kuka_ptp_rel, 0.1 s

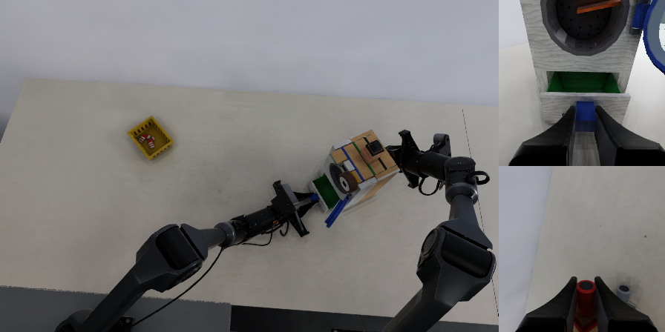R joints -24 128 -90 56 45 -4, 506 -407 81, 60 36 -71, -61 -37 -71, 17. L joints -47 146 -82 15 -47 -7, 374 -195 29, 48 -84 -24, -87 -49 -1, 18. Camera 71 -36 966, 39 2 -92, 6 -100 0

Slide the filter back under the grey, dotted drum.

R: GRIP(0.0)
L: PTP_REL {A1 -0.03, A2 0.29, A3 -0.89, A4 0.12, A5 0.56, A6 -0.20}
L: GRIP(0.0)
